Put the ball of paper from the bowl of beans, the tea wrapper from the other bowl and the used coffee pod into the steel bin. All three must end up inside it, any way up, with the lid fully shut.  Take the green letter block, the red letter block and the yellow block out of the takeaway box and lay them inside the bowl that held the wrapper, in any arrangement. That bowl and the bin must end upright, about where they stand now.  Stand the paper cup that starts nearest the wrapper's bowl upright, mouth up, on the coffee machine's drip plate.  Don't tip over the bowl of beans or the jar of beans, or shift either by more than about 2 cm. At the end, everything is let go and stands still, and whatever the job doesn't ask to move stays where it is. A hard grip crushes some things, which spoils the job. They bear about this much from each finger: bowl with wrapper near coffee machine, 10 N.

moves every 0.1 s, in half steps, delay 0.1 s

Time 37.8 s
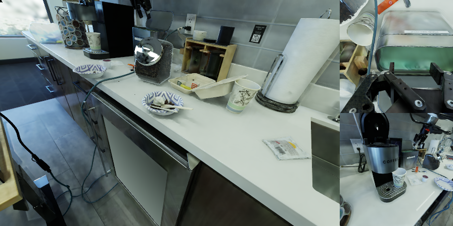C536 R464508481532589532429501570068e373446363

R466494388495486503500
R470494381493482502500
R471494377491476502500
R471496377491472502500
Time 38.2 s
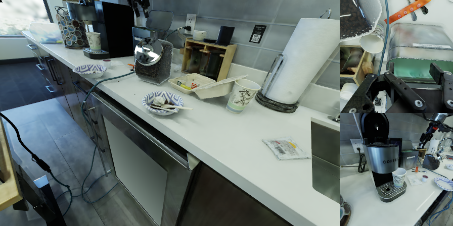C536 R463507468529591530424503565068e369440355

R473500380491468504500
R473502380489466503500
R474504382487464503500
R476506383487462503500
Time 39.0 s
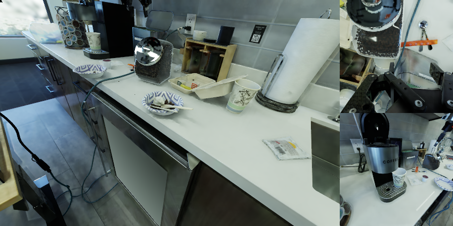C536 R464507438517595527406508533068e363432341

R483504386487460501500
R485506387487460501500
R489510388487460501500
R491512390489462501500
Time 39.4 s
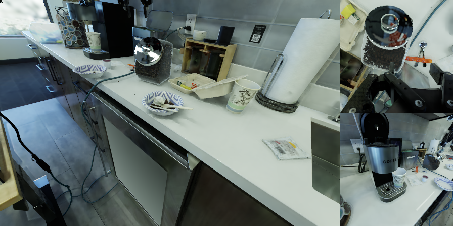C536 R465507423512597523401509513068e361430337

R494516391489462501500
R496520394489462501500
R499526397489462501500
R501530397489464501500
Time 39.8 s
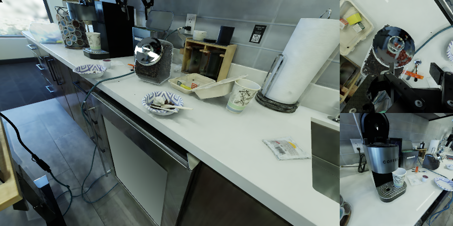C536 R468510408507598518401508492068e361430334

R502532402489466501500
R508538403489466501500
R513544406487468501500
R519548408488468499500
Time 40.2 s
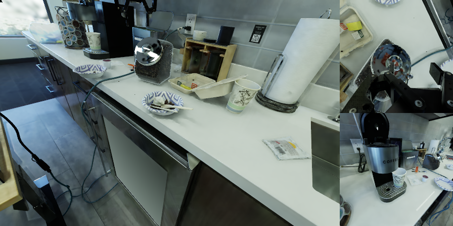C536 R470514395503599515404507474068e362430333

R526556414486470499500
R531564417486470499500
R537566421486472499500
R540570423488474497500
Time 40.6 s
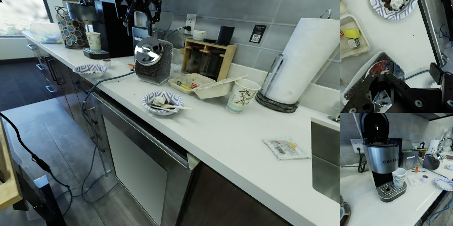C536 R474521383500599510409504459068e365431332

R545570427488474497500
R549570430489476495500
R550572434489478495500
R551574439489480493500
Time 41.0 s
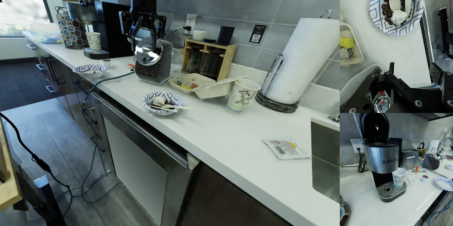C536 R479531373498600506415501447068e371433333

R550574442491482494500
R537554458493488494500
R534550465495492497500
R530544472495494495500
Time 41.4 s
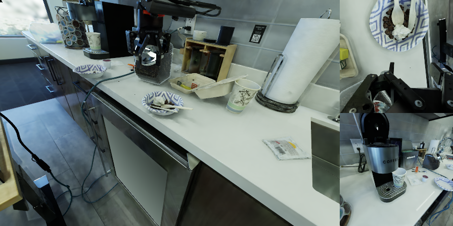C536 R484542366497600503420500441068e376436335

R529542476495496495500
R526540478495496495500
R524536479497496495500
R521530481497498495500
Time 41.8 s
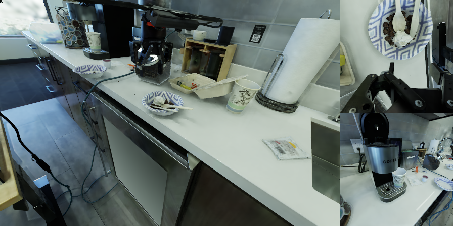C536 R487548364497600502421499439068e380438336

R521524483
R518520484
R516512487
R515514489
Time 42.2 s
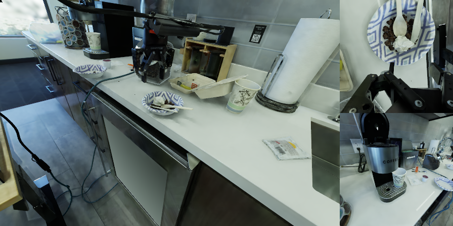C536 R488551362497600501421499438068e382439336

R515514489
R513516489
R513512489
R511508490
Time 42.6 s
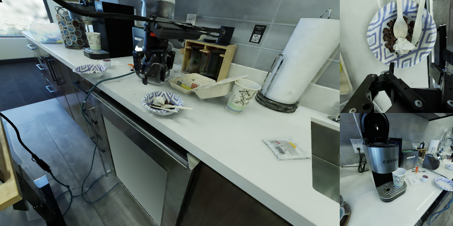C536 R489553362497600501421499438068e383440337

R510504492
R510502494
R510502494
R508502494
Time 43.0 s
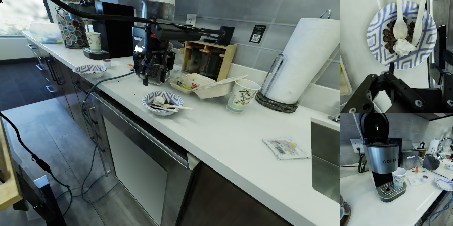C536 R490553361498600501421499438068e384440337

R506504493
R503504495
R499502498
R496502499
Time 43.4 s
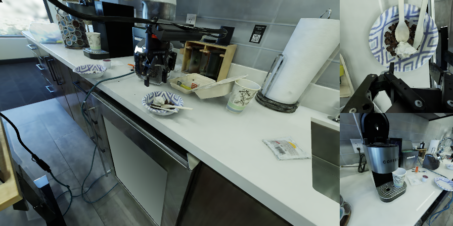C536 R491554361499600501421500439068e384440336

R496500501
R496500501
R494500500
R494500500
R496500501
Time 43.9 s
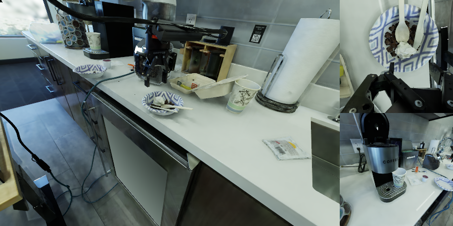C536 R491554361499600501421500438068e384440336

R496498499
R498496500
R498496500
R498496500
R498496500
R498496500
R498496500
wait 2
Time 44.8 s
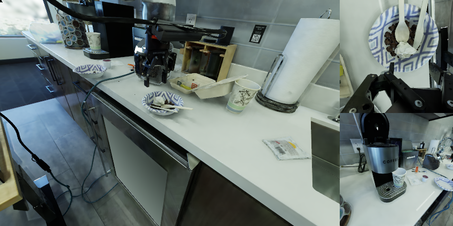C536 R491554361500600501421500438068e384440336

hold
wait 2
R514510493500502500490
R530520489500506500490
R533536490500506500492
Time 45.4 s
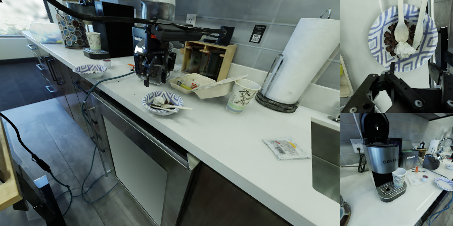C536 R491554360500600501421500438062e384440336

R534550494
R531560502
R527562507
R524550510
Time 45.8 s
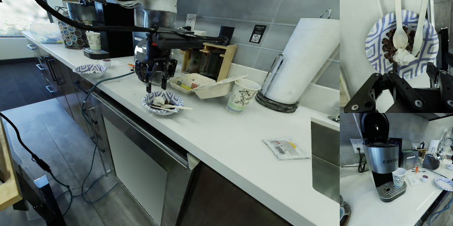C536 R492559358500600500420500439058e386442336

R522542510
R522534510
R520530509
R520530509
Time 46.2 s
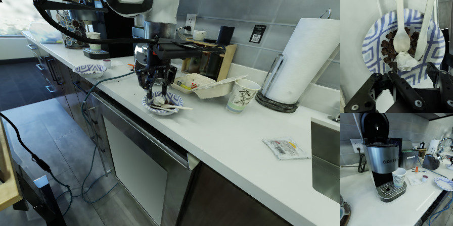C536 R493564358500600499420499439058e388444337

R518530511
R518530511
R518530511
R518526511
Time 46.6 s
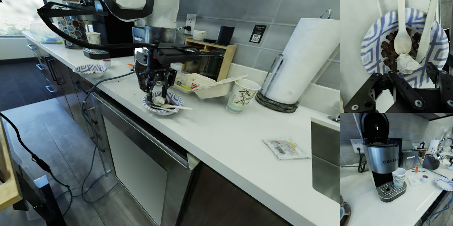C536 R493567358500600499421499439058e390445338

R516520508
R516516508
R516512510
R516512510
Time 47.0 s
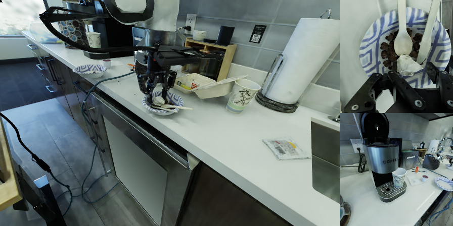C536 R493568358500600499421499439058e390445338

R516512510
R516510510
R515508508
R511506505
R506502501
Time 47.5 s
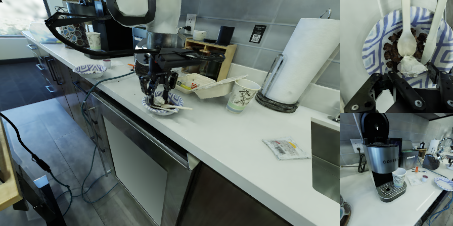C536 R494569359500600501420500441058e392446338

hold
R499496498
R497496497
R497496497
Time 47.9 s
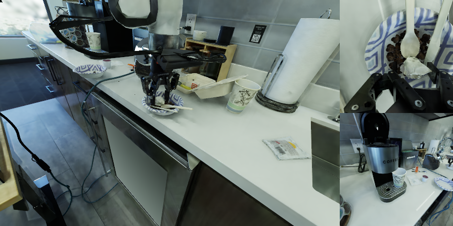C536 R496570359500600501419500441058e392447339

R494498499
R494498499
R494498499
R494498499
R494498499
R494498499
R494498499
R494498499
R494498499
R496498499
R496498499
R496496499500502500460
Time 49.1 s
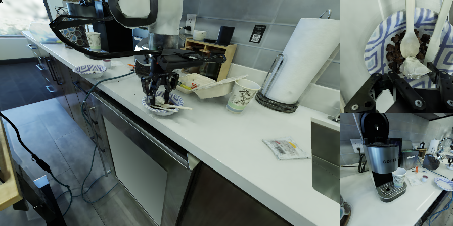C536 R495570359500600501420500440058e392447339

R498496500500502500460
R498498500500500500460
R499498498500500500460
R498500500500500500464
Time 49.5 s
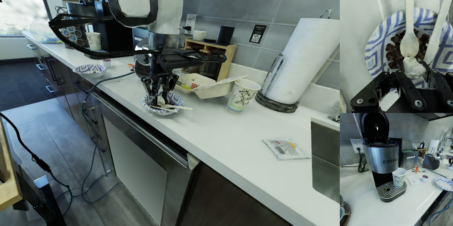C536 R495569359499600501420500440032e392447339

R498500500500500500473
R498502500500500500473
R498500500500500500473
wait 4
R500452500
R498402500
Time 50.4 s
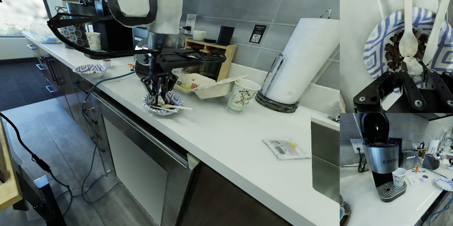C536 R495569359499600501420500440027e391446338

R491358502500502500490
R490332506500506498490
R478332521502516499490
R466346537504526499490
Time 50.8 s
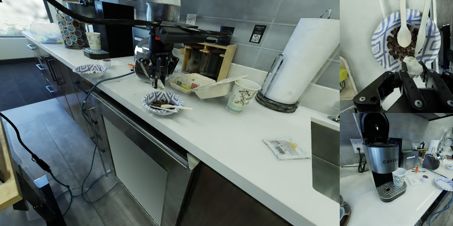C536 R493551360499600504419501441027e384441336

R453374554508536500490
R446398567511542499490
R440416574515548500490
R436428575516550500490
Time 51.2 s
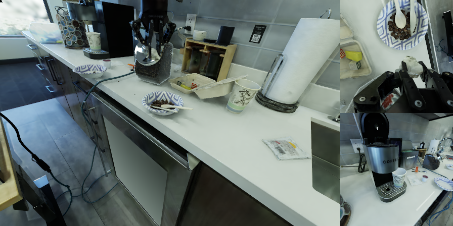C536 R487530368501600509412505454027e373434332

R436434575516550500490
R437438577516548500490
R443444578515546500490
R451452580513544497490
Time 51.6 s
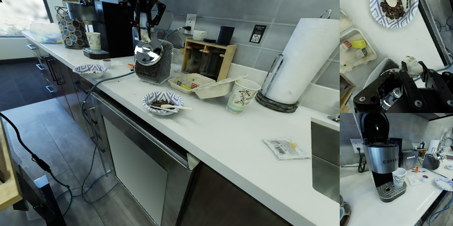C536 R478519379503598518404508475027e364430330

R470468561509534496490
R478474564511534497490
R482478572511536497490
R481476582513538497490
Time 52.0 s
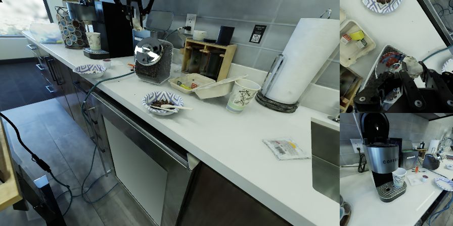C536 R471513389506597523401508490027e358428328

R487482567509530496490
R488484571509528496490
R491484578509530496490
R490484590512534495490
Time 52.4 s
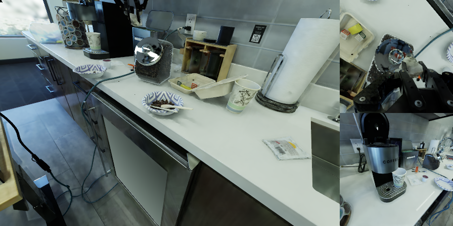C536 R467510399509596527400508503027e355428329

R489486600512534495490
R491490603511534497490
R493492601511532497490
R499496601511532497490
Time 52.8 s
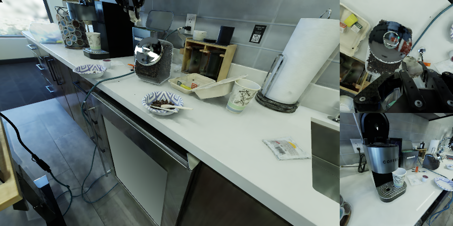C536 R463507413514594530402508517027e354428330

R505502604511532497490
R508506605509532496490
R512506608507530496490
R515504611507530496490
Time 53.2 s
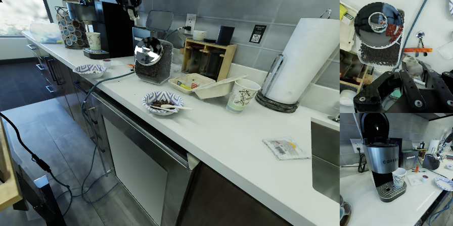C536 R459506427518592534405507531027e354428332

R517500614507530496490
R519500614507530496490
R520500616509530496490
R520500618510530494490
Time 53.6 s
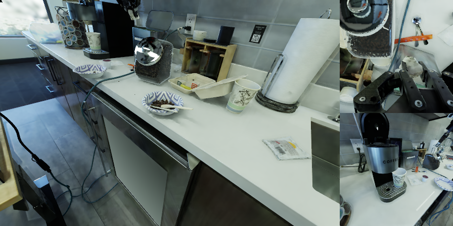C536 R457506441522591536410505543027e357429337

R519500620510528494490
R519500622510528494490
R517500622509528496490
R520502625509528496490
